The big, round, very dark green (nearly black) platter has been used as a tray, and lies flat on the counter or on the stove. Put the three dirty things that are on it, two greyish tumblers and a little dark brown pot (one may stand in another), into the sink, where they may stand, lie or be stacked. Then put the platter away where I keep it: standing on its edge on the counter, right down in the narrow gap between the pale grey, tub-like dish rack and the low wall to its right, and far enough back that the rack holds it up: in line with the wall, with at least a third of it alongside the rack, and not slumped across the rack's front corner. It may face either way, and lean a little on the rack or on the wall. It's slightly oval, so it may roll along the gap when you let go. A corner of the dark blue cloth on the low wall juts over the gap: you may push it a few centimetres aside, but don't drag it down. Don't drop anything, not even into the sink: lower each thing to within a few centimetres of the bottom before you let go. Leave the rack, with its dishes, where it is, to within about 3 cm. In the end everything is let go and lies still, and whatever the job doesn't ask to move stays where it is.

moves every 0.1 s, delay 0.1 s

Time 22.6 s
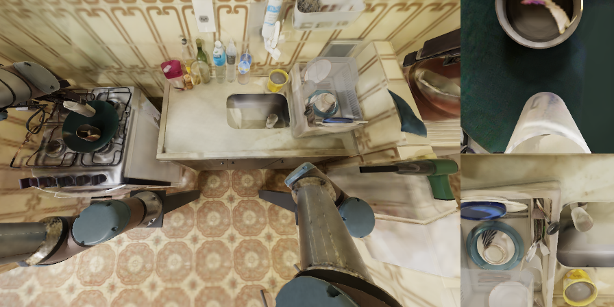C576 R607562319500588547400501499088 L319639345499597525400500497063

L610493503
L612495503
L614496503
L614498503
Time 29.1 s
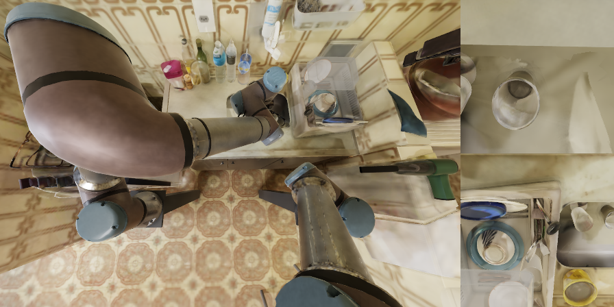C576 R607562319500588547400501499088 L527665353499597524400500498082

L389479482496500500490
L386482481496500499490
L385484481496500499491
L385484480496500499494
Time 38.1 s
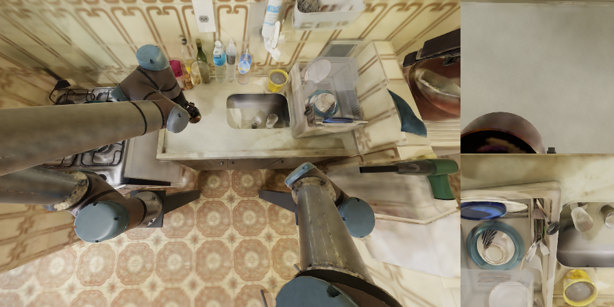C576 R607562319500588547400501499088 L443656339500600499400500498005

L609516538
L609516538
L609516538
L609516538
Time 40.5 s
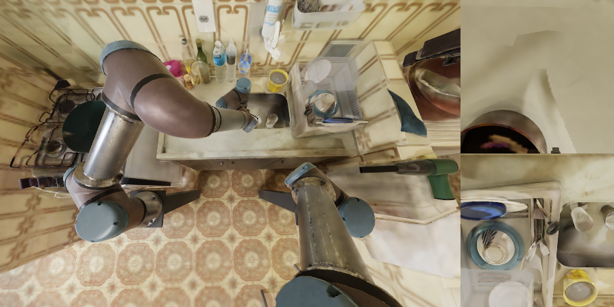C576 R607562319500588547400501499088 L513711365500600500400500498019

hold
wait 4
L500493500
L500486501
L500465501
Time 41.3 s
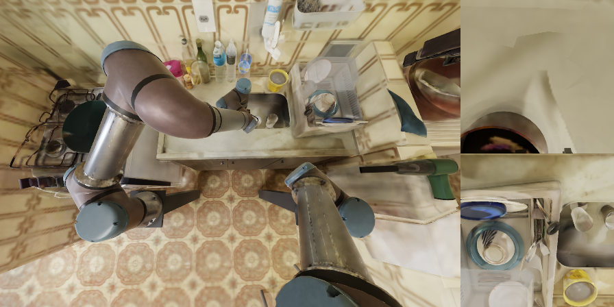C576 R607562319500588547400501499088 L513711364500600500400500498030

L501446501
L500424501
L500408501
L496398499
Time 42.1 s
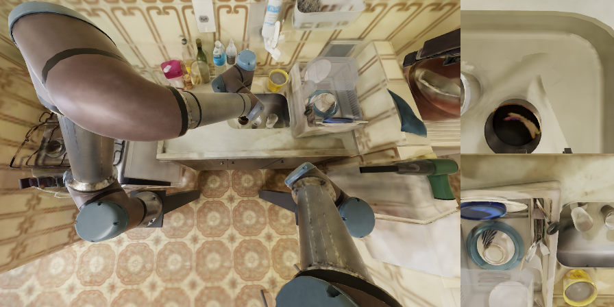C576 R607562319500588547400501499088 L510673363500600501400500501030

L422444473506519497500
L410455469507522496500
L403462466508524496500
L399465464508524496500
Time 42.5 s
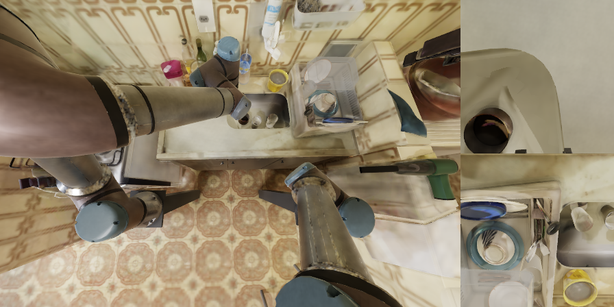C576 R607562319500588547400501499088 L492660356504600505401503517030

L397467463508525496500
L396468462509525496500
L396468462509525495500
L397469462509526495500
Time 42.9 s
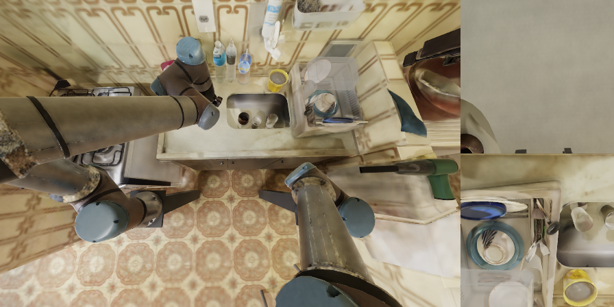C576 R607562319500588547400501499088 L470653349508599510406504535030

L397469462508526495500
L397469462508526496500
L397469461508526496500
L397469461509525496500
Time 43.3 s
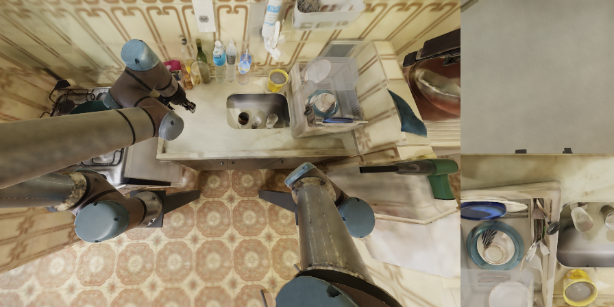C576 R607562319500588547400501499088 L442644339515598514418505557030

L397470461509525496500
L397472460510525497500
L397474459510525498500
L396478458512525501500
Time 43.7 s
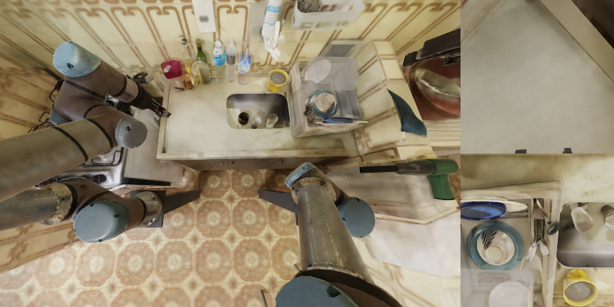C576 R607562319500588547400501499088 L420638331521596517430503571030

L396481457513525503500
L396486456515524506500
L395490455517524508500
L395495454519523511508
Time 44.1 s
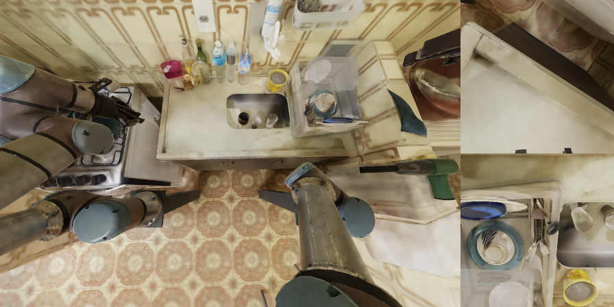C576 R607562319500588547400501499088 L391632320524594523448492585030

L395499454521523512508
L396503454523522515511
L396506453525521516511
L396508452526521517510
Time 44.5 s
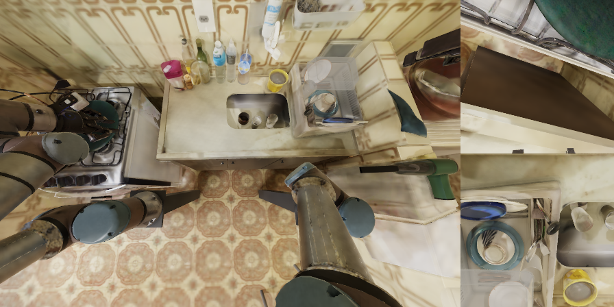C576 R607562319500588547400501499088 L366632309520591536467472590038

L396509452526521518506
L396509451527520518508
L396509451527520518507
L399512454526519518508
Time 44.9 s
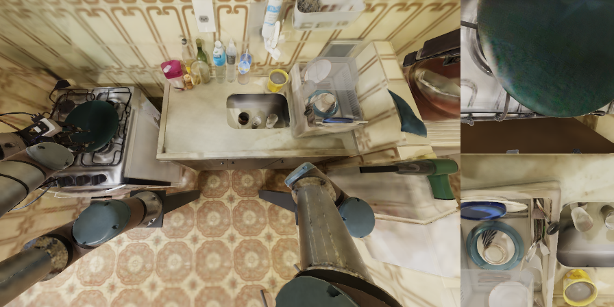C576 R607562319500588547400501499088 L344635300516585550485452586043

L402513457525518517506
L413523467521515515506
L423533477516512512500
L441537487511508508500
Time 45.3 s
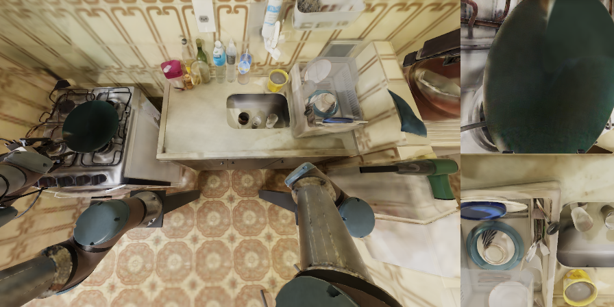C576 R607562319500588547400501499088 L321638290514575564505435575050

L455538495507505505500
L469532499504502503500
L479526502502501502500
L486518502
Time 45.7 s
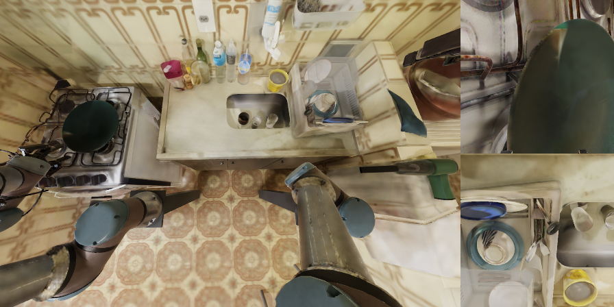C576 R607562319500588547400501499088 L309648288514571569513430570051

L491513502
L494508501
L496504501
L497502500
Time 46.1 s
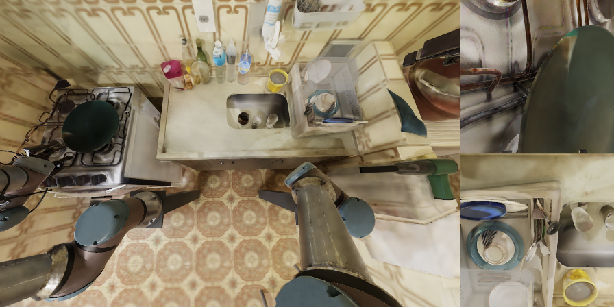C576 R607562319500588547400501499088 L307650288514571569513430570051

L498501500
hold
hold
hold
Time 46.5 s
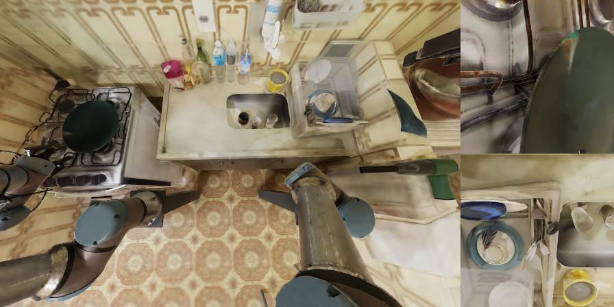C576 R607562319500588547400501499088 L306651289514571569514430570051

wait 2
L501506502
L502513505
L503522510
L505529514
L505531518
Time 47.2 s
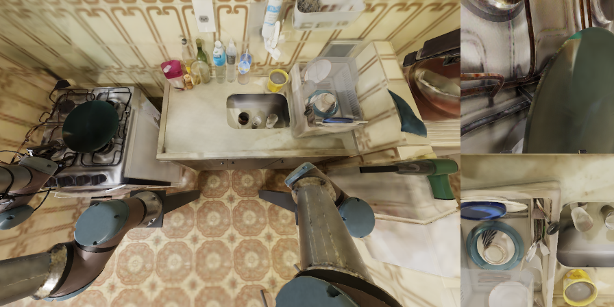C576 R607562319500588547400501499088 L306653290513571569514429569051

L506530521
L506526520
L505522519
L504516514
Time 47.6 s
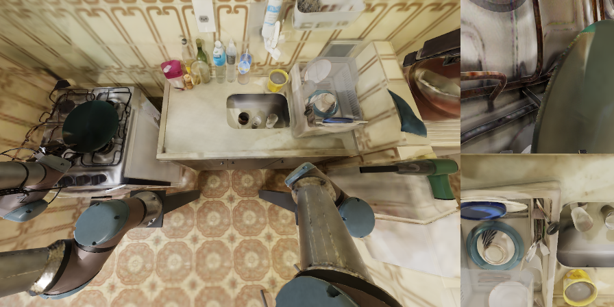C576 R607562319500588547400501499088 L307660294513571569514429569051

L503512511
L502508507500500500460
L502505504500500500460
L501503503500500500460
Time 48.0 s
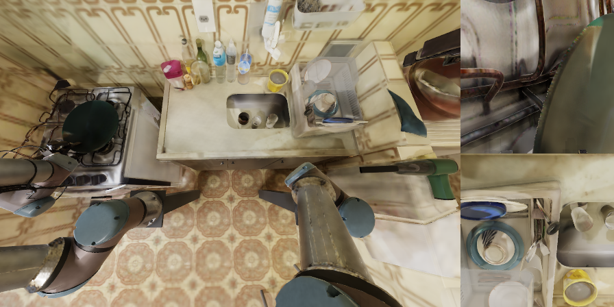C576 R607562319500588547400501499088 L308664297514571569514429569051

L501502501
L501501501500500500460
L501501500500500500473
L501502500499500499474
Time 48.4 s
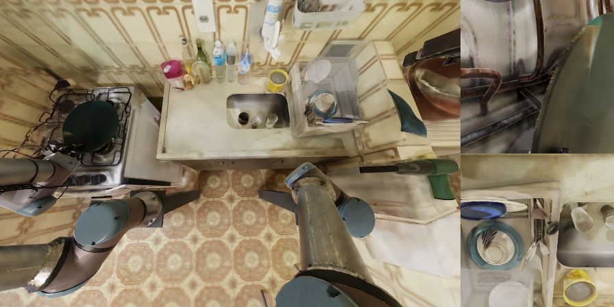C576 R607562319500588547400501499088 L308664298513571570514429569026

L501502500499500499474
L501502500499500499474
L501502500
L501502499
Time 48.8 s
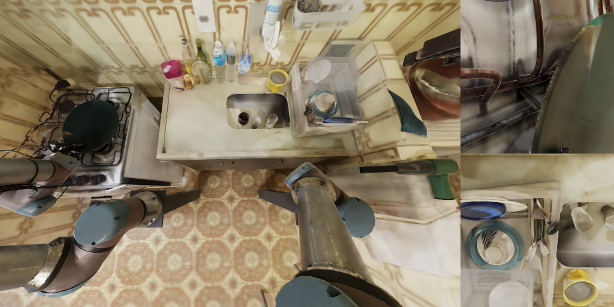C576 R607562319500588547400501499088 L308664298514570570514429569025

L501502499
L501502499
L501502499
L501502499
L501502499
L501501499
L501495500
L501489500
R494500500501498500500 L501475502
R488501500501496500500 L501462504
R469502501503491500500 L502451507
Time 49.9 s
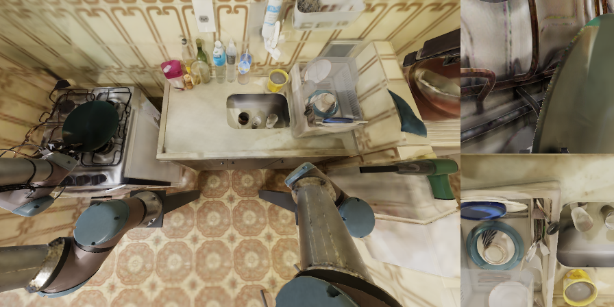C576 R607562319500588547400501498088 L308661298514571569513429570023

R452504501504486500500 L502444509500500500477
R429506502506480500500 L503435515500500500479
R411507502508474500500 L504429519500500500481
R398508502510470500495 L506425526494500501484
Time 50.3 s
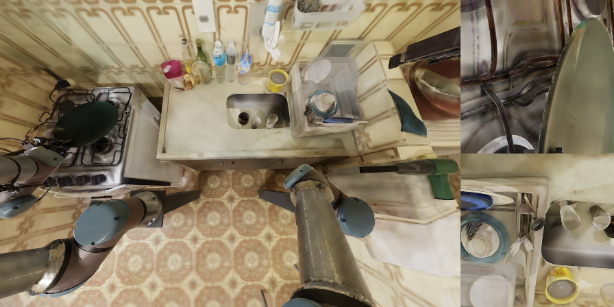C576 R594563320494587550401501486088 L309646301514571569513429570013

R389509502510468500495 L507423532489500502486
R385509501511466500494 L509422538481500504489
R382509501511466500490 L511422542474500506491
R381509500511466500500 L520423536471500506492
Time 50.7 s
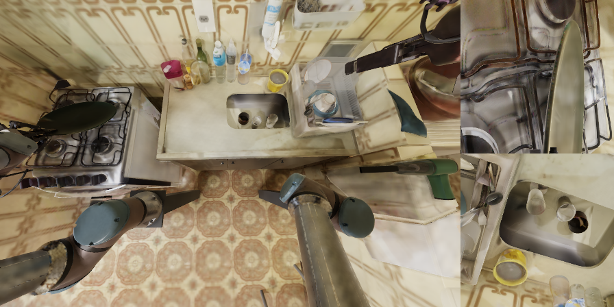C576 R567565321480582554409504460082 L310628309513578561514438577007

R381510500511466500500 L529424528471500506493
R380510500511466500500 L543430520474502503493
R380511500511466500500 L554436515478505500493
R380511500510465500500 L571448517482510491493
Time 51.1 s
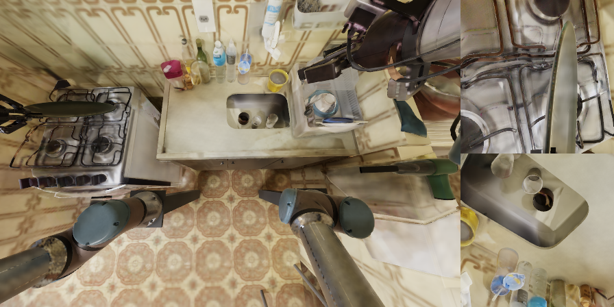C576 R542567321466578553422508439077 L316613316510590543517456588006

R380511499510465500500 L584458520485514484493
R380511499510465500500 L595468525487518476493
R380510499511465500500 L602474529489520472493
R380509499511465500500 L605478531489522469493
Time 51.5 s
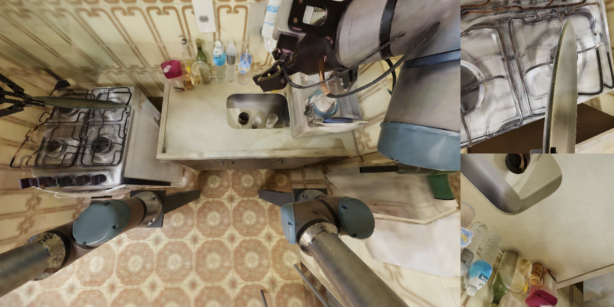C576 R514570322452573548442514419077 L335603321524593529522466591006

R380510499511465500500 L606480532490522467493
R380510499511466500494 L601481531491521468493
R380510499511466500494 L595482529491520470493
R382514501511467500493 L582484525492518474493
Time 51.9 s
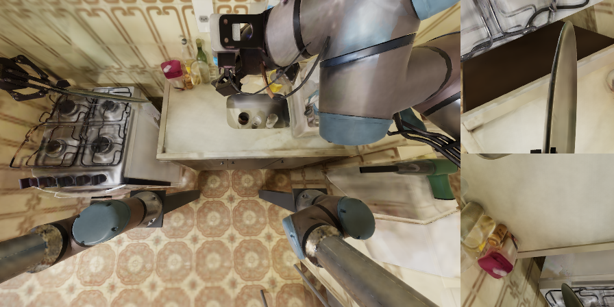C576 R482572322438569537471523407077 L363598329555583512531467589006

R384517502510469500490 L572486522493515477493
R395525505508475500500 L556489517495512482493
R406531507506480500500 L544492514496509486493
R425533508504487500500 L532494510497507490493
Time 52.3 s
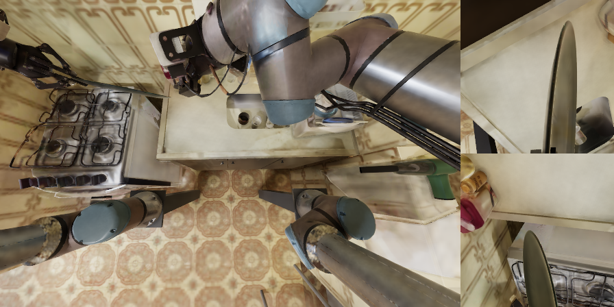C576 R455577323430567526494531405069 L379595334570572500535466587006

R441532509503492500500 L523495507498505493493
R458527508502496500500 L516497505499503495493
R470521507 L511497503499502496493
R480515505 L507498502
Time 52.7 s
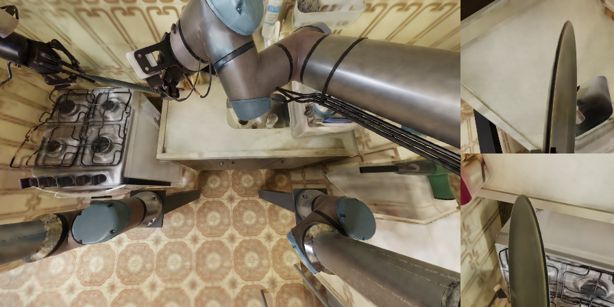C576 R442584325429566523500533406068 L384594336574568496537465586006

R487510503 L504499501
R492506502 L503499500
R495504501
R497502501
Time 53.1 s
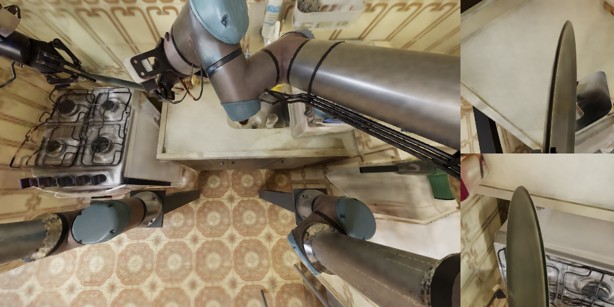C576 R439586326429566523500533406068 L385594336574567496537465586006

R498501501
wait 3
R496504501
R493507502500499502500
R486513504501499504484
R479519506501499505484
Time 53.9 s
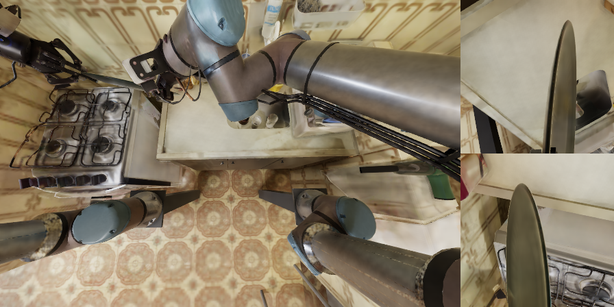C576 R437587327428566523500533406068 L385594336575566495537465586006

R477520506501499506477
R478521506501499505477
R482517505501499505484
R485513504500499504490
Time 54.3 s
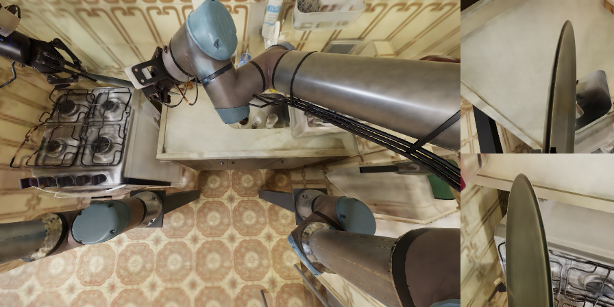C576 R432592328425562523499534406047 L385594336575566496537465586006

R490509502500500503493
R492507501
R495504501500500501460
R497503500500500500460
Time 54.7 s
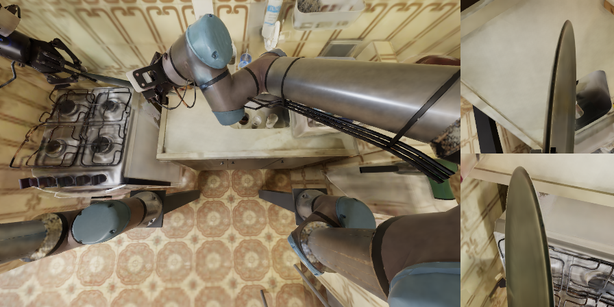C576 R429594329424560523499534406041 L385594336575567496537465586006

R499502500500500500460
R500501500500500500460
R500500500500500500471
R500500500500500500485
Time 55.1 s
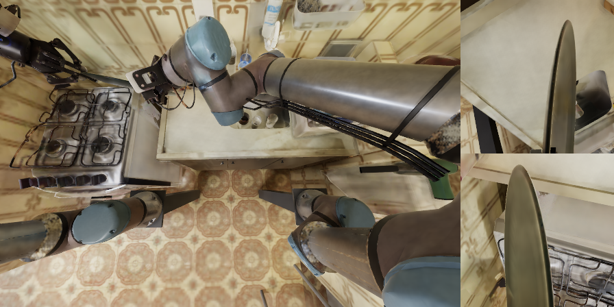C576 R429595329424560523499534406011 L385594336575567496537465586006

R500500500500500500493
R500500500500500500494
R500500500500500500494 L500500500500500500540
L500500500500500500540
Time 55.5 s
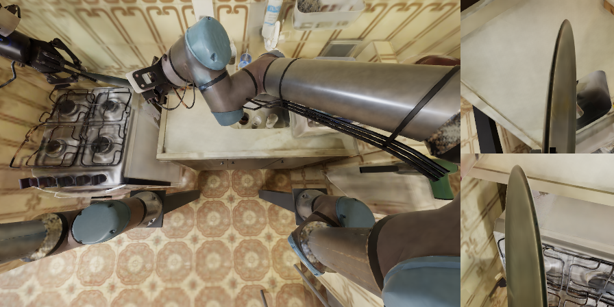C576 R429595329424560523499534406007 L385594336575567496537465586006

L500500500500500500540
L500500500500500500540
L495496501500500500535
L491492501500500500520
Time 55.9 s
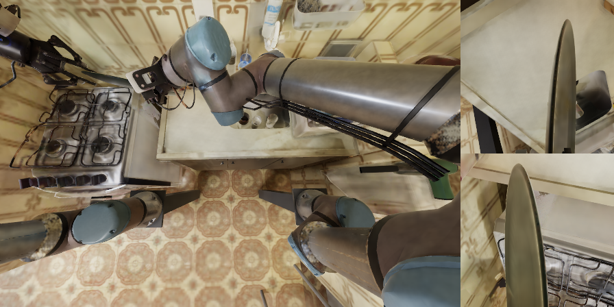C576 R429595329424560523499534406006 L385594336575566495537465586037

R505499499499502500494 L478480502500500500505
R510498499497504500494 L466471503
R523496497493511499494 L459464503
R536492495489517499494 L455460503
